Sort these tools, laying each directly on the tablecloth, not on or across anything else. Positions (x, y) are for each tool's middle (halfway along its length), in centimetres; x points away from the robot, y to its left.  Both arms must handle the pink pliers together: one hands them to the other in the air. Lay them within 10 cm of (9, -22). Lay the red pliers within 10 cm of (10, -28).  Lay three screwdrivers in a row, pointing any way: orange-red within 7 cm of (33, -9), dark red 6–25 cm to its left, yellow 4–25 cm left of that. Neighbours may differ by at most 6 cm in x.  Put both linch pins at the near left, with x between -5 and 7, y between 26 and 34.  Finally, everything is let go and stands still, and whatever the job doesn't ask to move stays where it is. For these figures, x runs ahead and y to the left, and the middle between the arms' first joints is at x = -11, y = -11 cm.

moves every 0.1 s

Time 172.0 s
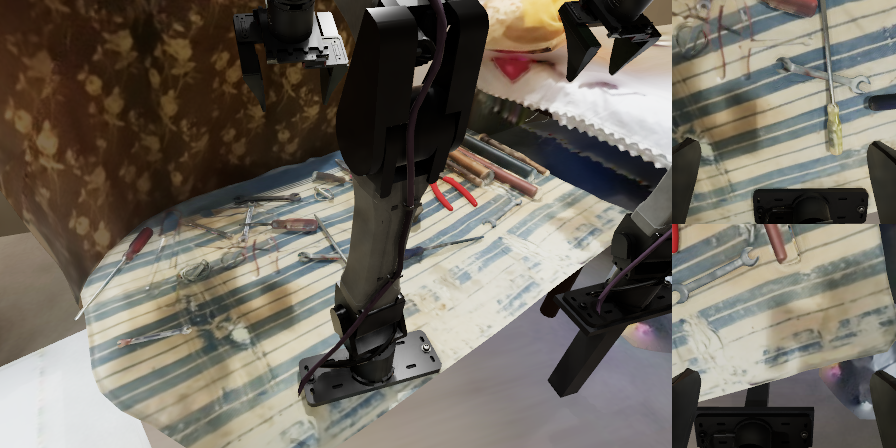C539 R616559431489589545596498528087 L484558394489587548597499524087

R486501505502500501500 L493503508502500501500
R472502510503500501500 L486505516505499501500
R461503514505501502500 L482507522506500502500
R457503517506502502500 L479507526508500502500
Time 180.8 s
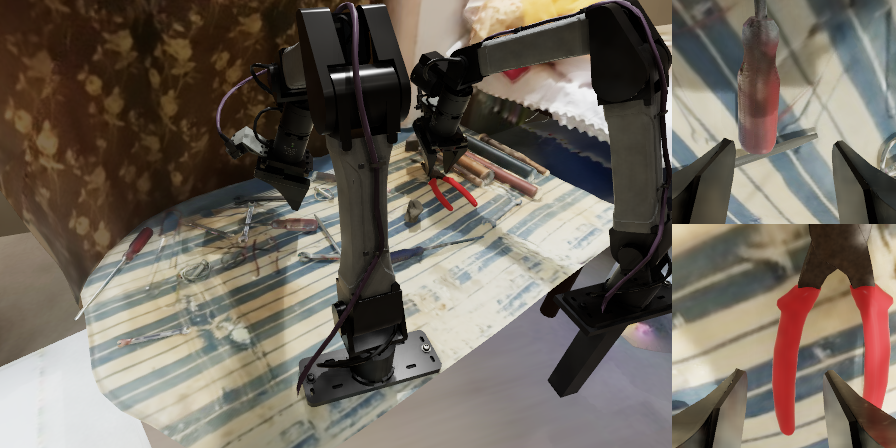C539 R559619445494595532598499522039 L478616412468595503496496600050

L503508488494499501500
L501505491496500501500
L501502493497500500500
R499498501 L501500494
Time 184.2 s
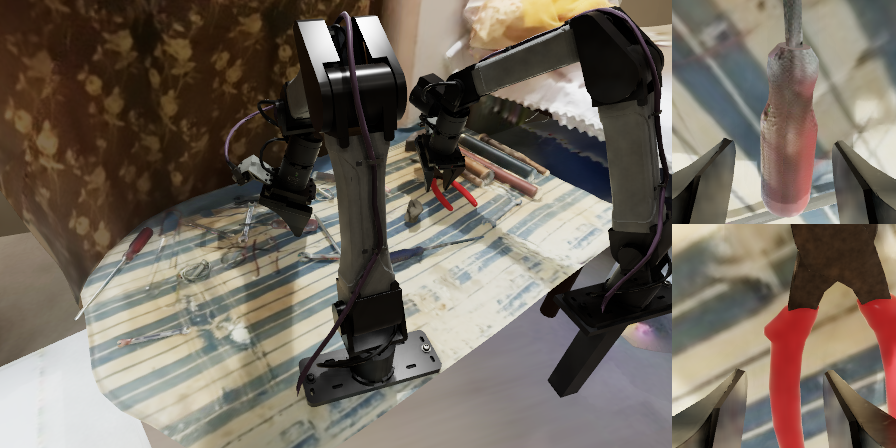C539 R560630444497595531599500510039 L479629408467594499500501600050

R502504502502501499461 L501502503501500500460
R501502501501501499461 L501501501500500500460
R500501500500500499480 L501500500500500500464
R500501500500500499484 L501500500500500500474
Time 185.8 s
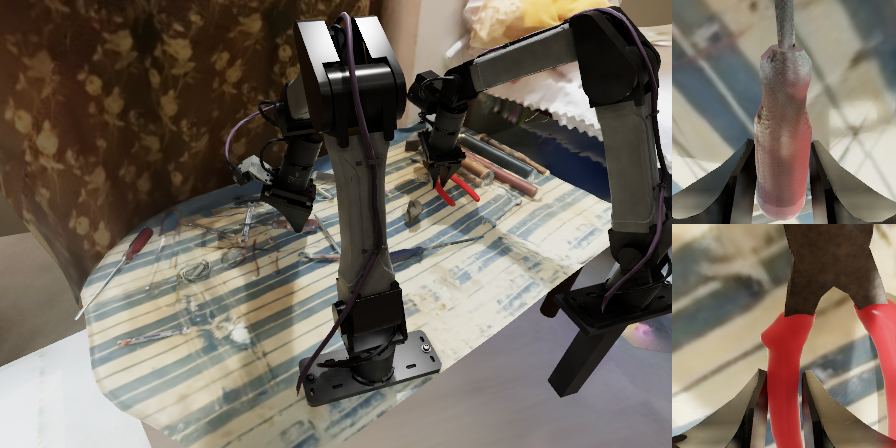C539 R561627444501595530599496510017 L479630409467594500500500600027

R515450493498481501490 L500475500
R523451488497475501490 L500464499
R531454484497472502490 L504453504500505499490
R535455482498471503490 L508445507501510499490
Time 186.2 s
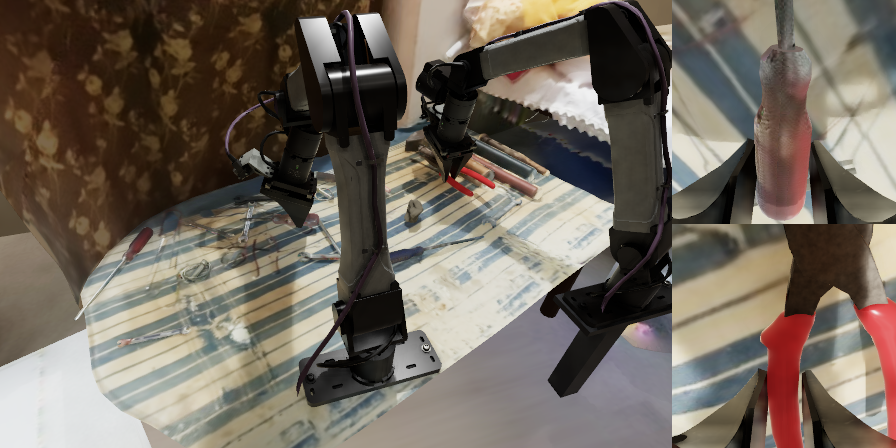C539 R567621442499597526596493529017 L480625410468595498502502600027

R535463479498471504490 L521449511501515498490
R531469479497471504490 L531455512501519498490
R523474483498475505490 L531465509500517498490
R522475484499475506490 L532471511500517498490
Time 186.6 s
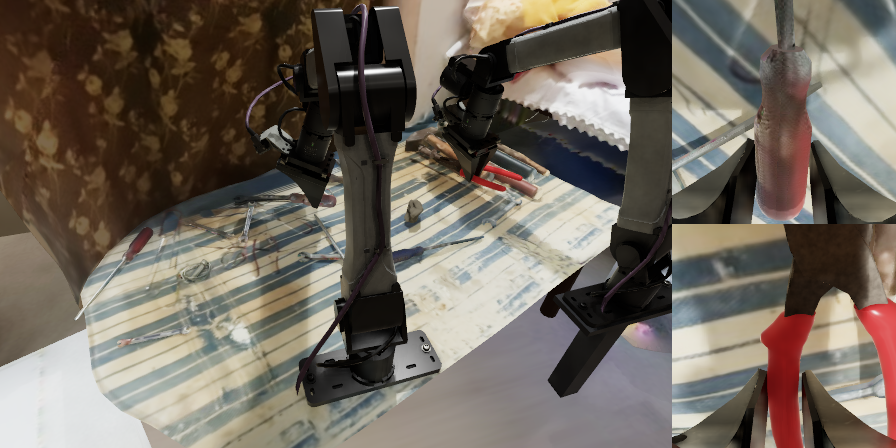C539 R578619438497598520587493549017 L490617414470595504520503598027

R523475483499474507490 L532474513501517498490
R519475485500477507490 L526477513501515498490
R520474485501476508490 L529483514501516498490
R521476483501475508490 L530487515500517498490
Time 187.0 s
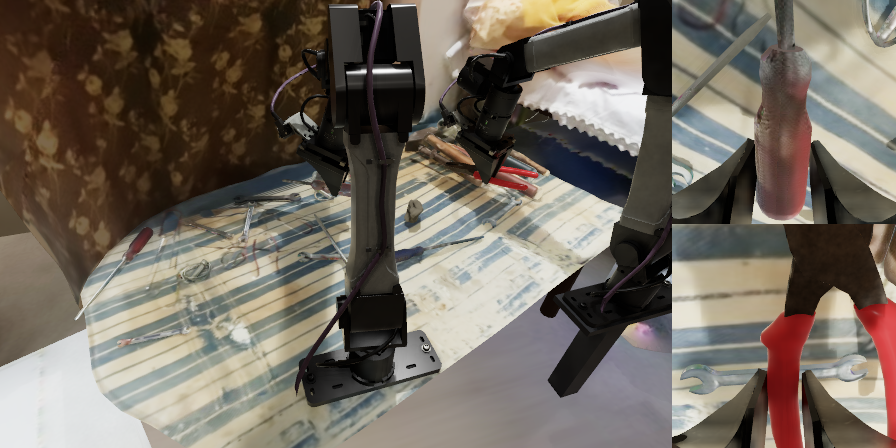C539 R585618434493599515576495564017 L500613419473596510537500593027

R517477483501478508490 L524491513499514499490
R519477482501477508490 L528491515499516499490
R520478480501474509490 L529491516500516499490
R516480482501478508490 L521490513501513500490
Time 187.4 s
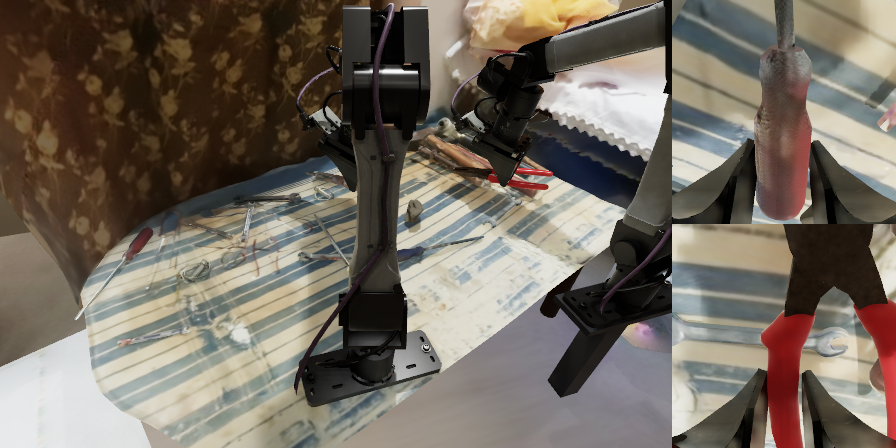C539 R593617430490599511564498577017 L511614423476596513552501586027

R518480479501477509490 L525490515501514500490
R518481477501474509490 L527490517501515500490
R522482471501471510490 L531489522502517500490
R524481468501469510490 L535490521501519500490
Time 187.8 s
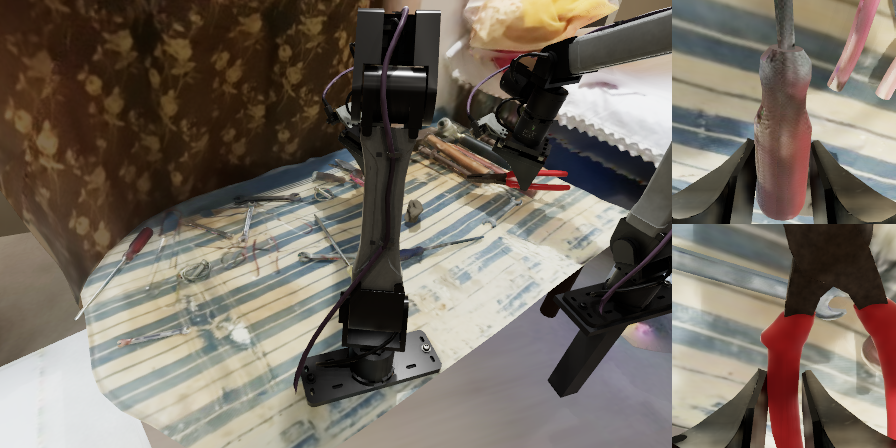C539 R601616425486599507547501588017 L521614428479596518565500576027

R520482466501469511490 L533491519501518500490
R517483465501468512490 L530491518501517501490
R514486465501469512490 L527493516501516501490
R511488464501470512490 L527493516501516501490
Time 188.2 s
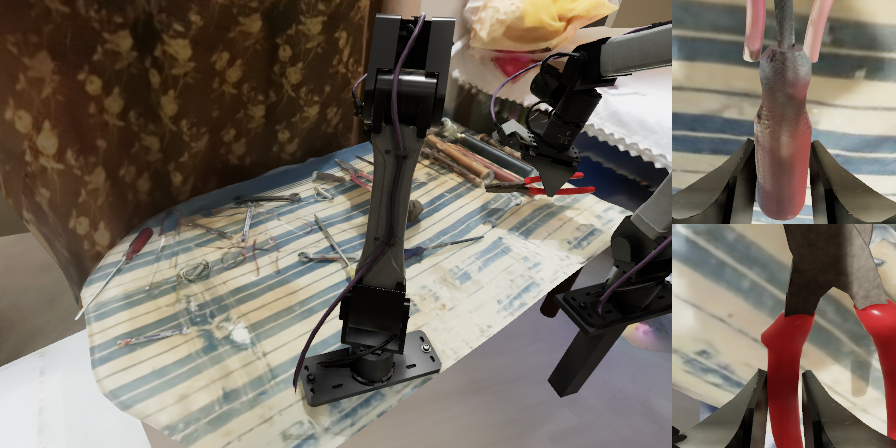C539 R610615417482598501524503597017 L533614434482596523578500563027

R509492465502471513490 L525495516502515501490
R507494466502472513490 L524497516502515501490
R504499470502474513490 L521500515502514501490
R501503474502475513490 L520502517503513501490
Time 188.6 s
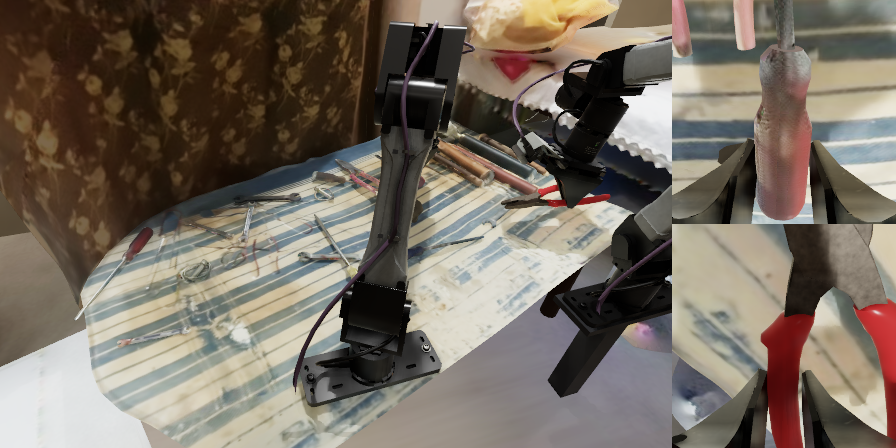C539 R616617409478598495502505600017 L541617436484596524586502551027

R496507479503477514490 L515506517504512501490
R493509484503478514490 L511508517505512500490
R489509490504484513490 L506509516506509500490
R486509496506489512490 L502513513505506500490
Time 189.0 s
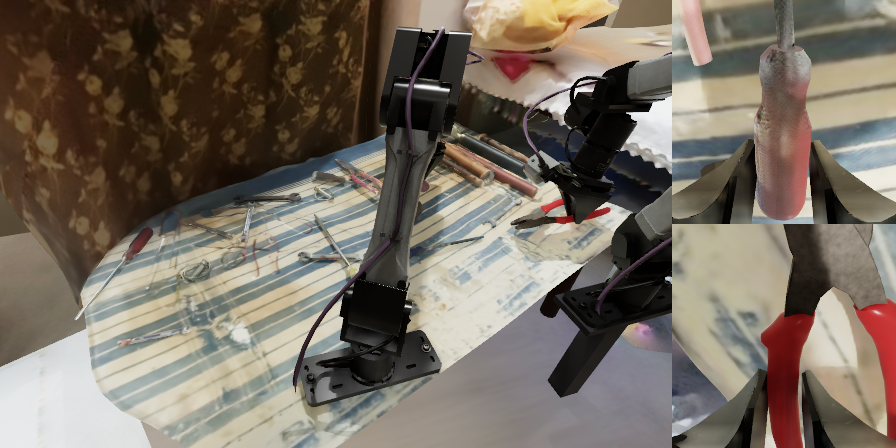C539 R618623404476596488485508599017 L545621438486595527591502542027

R486509500506494511490 L500516509503503500490
R486508502505496511490 L500515509503502499490
R486504503505497510490 L500510510503501499490
R486503502504498510490 L500508509503501499490
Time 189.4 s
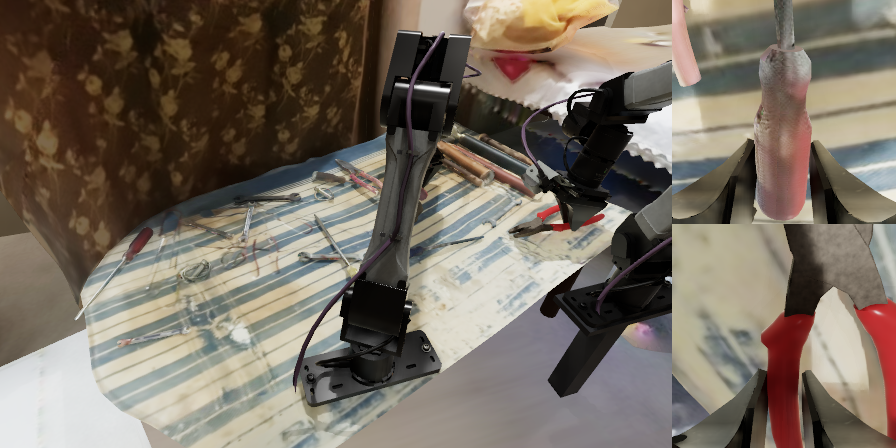C539 R618627404476596490482506598017 L545626438486595527592502540027

R487503500503498510490 L500507509503501499490
R487503499503498510490 L500508507
R487503499502499510490 L499508507
R487503499503499510490 L499509507
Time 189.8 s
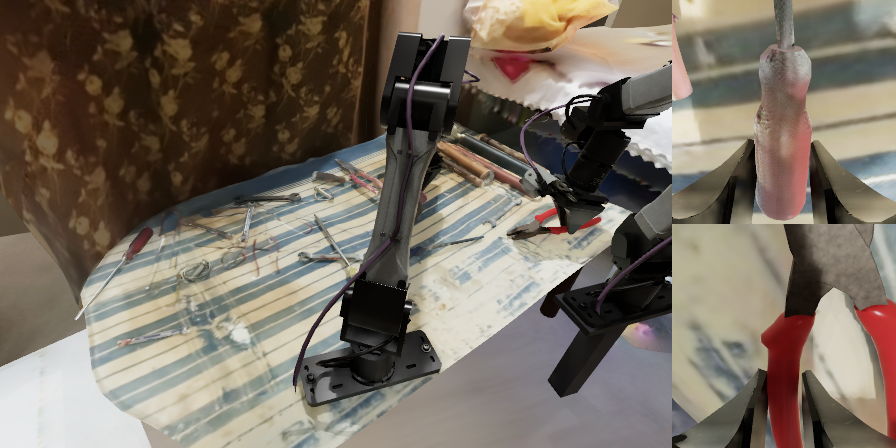C539 R617630404475596490481505598017 L545628438486595528592502540027

R488503499502499509490 L499507507
R489501498502499509490 L499504507
R489499498502499508490 L500501507
R489499497502499508490 L499501507
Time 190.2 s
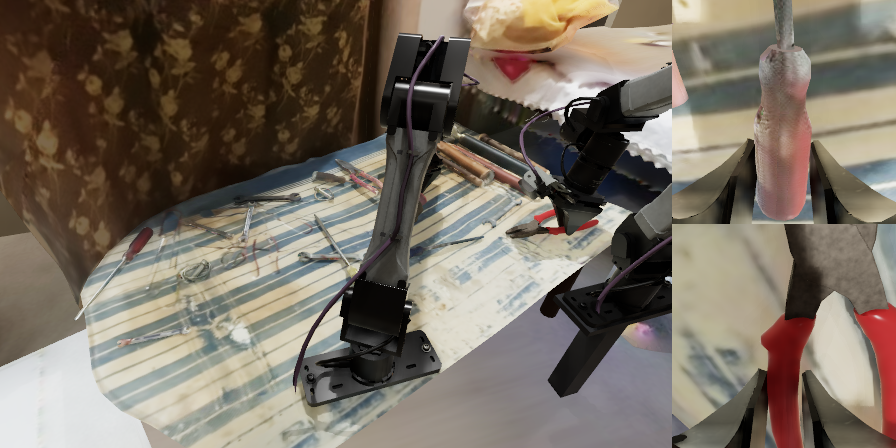C539 R617630405474596491481504598017 L545629438486595528592501540027

R490498497501499508490 L499501507
R490498496501499508518 L499501506502500500516
R490498495500499508518 L499501505502500500516
R491497495500500507516 L499501504501500500514
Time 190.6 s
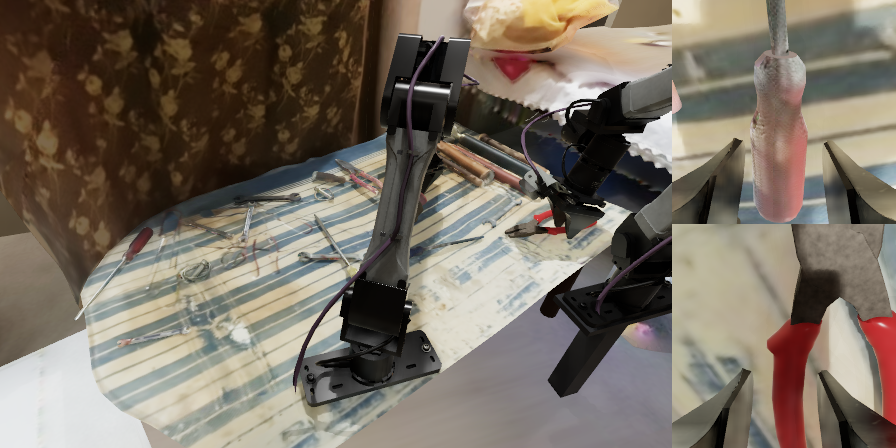C539 R616631404470595492480503598033 L545630440487595530592500539041

R493497498501499505500 L498500502
R496497499
R499497499
R500498499 L500498500
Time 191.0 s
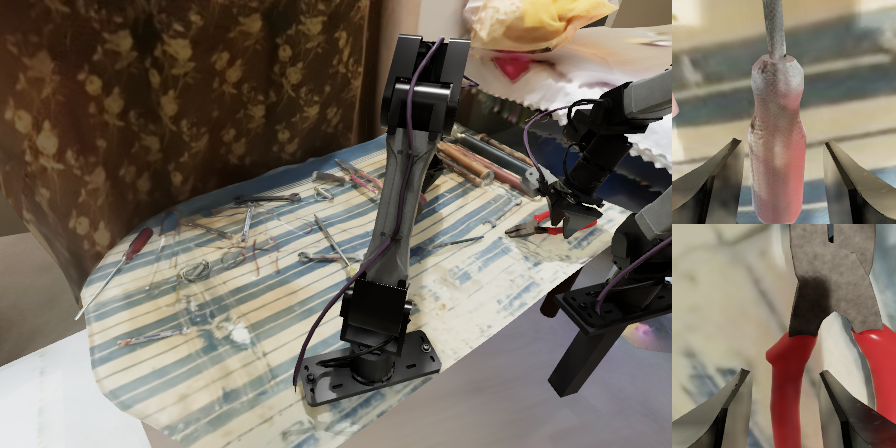C539 R614630404467594493479500598034 L545630440487595529592501539041

R501499499 L500498500
R501500498 L500498500
R501500498 L500498500
R501500498 L500498500
R501500498 L499498500
R501500498 L499498500
L500498501
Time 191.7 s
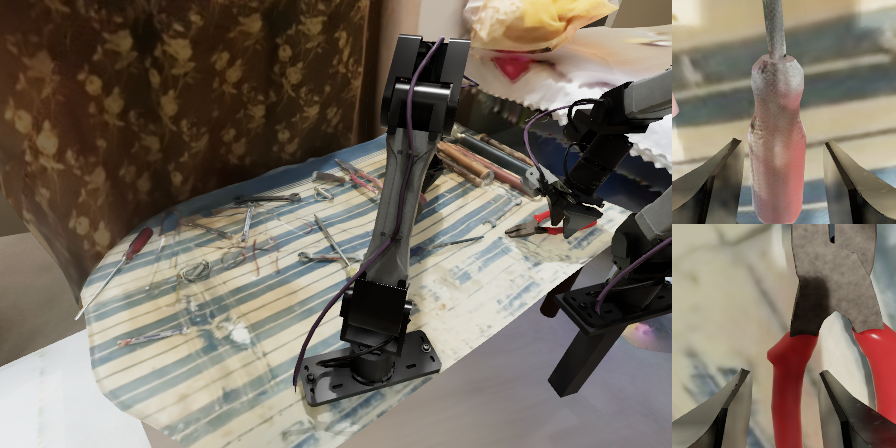C539 R614630404467594493479500598034 L545630440487595529592501539041

L500498501
L500498501
L500498501
L500498501
L500498501
L500498501
L500498501
L501498501
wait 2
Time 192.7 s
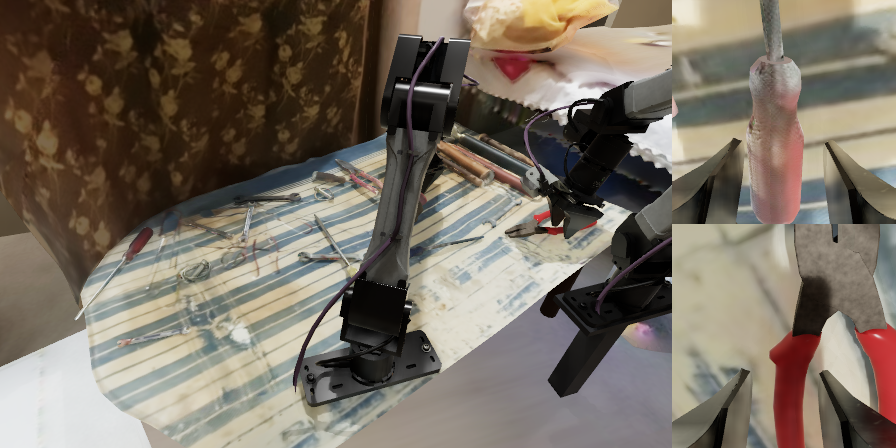C539 R614630404467594492479501598034 L545630440487595530592500539041

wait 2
R501486500 L499486500
R501472500 L499472500
R500463502499506499500 L492462503505498503500
R500462504498511497500 L484459503509496506500
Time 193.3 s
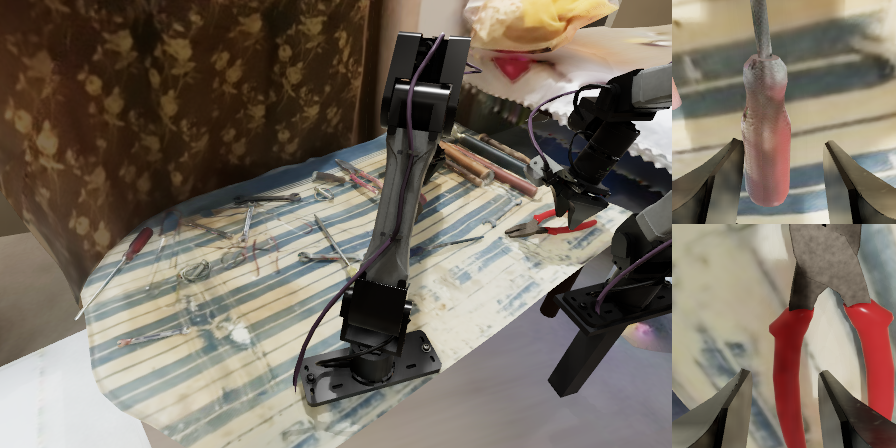C539 R615623405468594494482500598034 L546624442487594532592499539041

R499472500495517496500 L473466503511494508500
R499479498494521495500 L466468507513494509500
R498483499494524494500 L461477509514493509511
R498482503496526494500 L460485513514494509511
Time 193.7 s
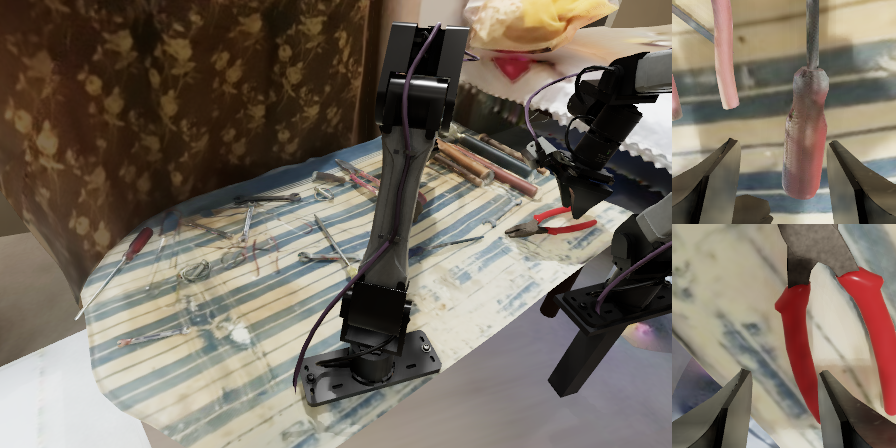C539 R615617404471596495501506600034 L538618443479590539590502544048

R497482507497527494500 L463488516515495509515
R496483509497528494500 L466487518517495508509
R495484510498528494500 L469485519518496507514
R495485511498528495500 L469483519518496507509
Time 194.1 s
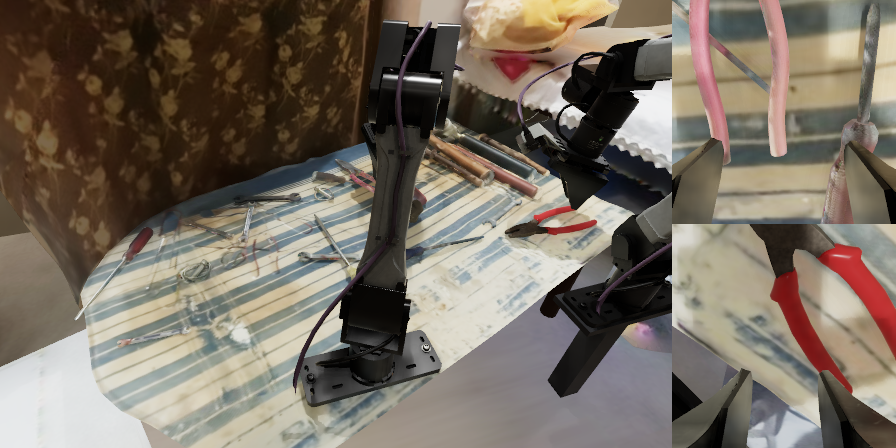C539 R614612406476597499526507596034 L529619446471584545588505547066

R494488511497528495500 L471482520518496507511
R494489513497528495500 L472482519517496506507
R492490514498528495500 L473483518516497506500
R492490514499529496500 L474483517516497506500
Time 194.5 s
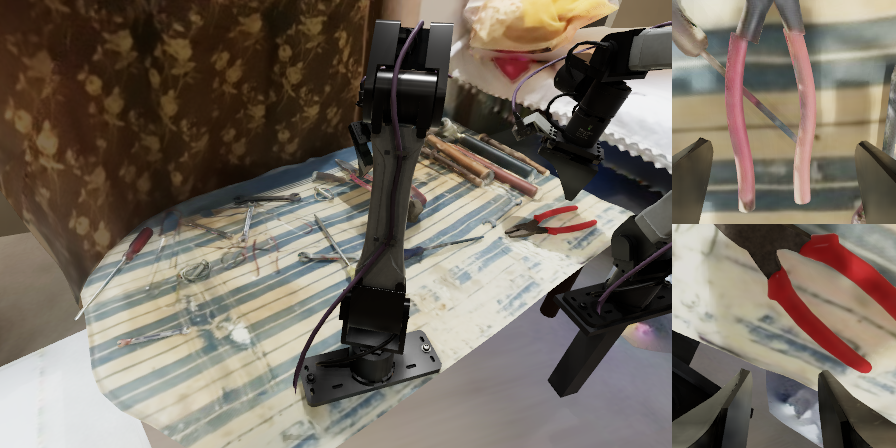C539 R612609408481598502550508586034 L522619450466578552587504550074

R491491515499529496500 L476483515515497505500
R491492517500529496500 L478482514515497505500
R490493518500528496500 L483481512513497504500
R490493518501528496500 L488481510511498503500
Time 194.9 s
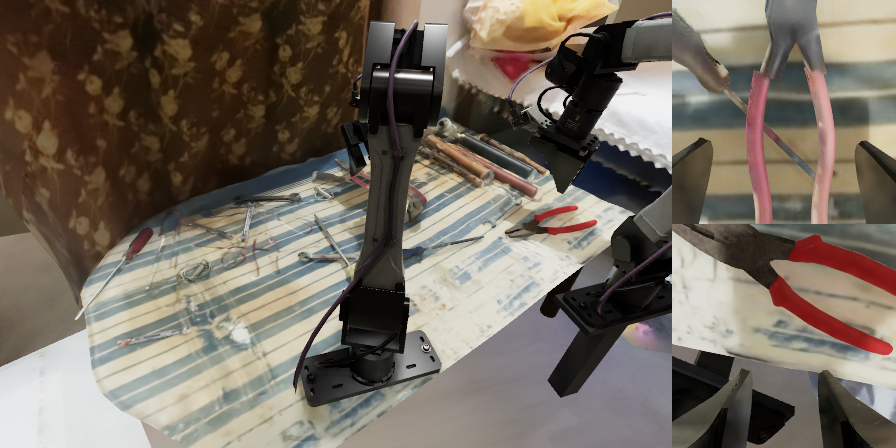C539 R610606410486599505572507570034 L517620452463574557586504551074

R490493519502528497500 L492481507509498502500
R490494520502528497500 L493482505508498502500
R489494521503528497500 L493483503507498502500
R489495522503528497500 L493483503507498501500
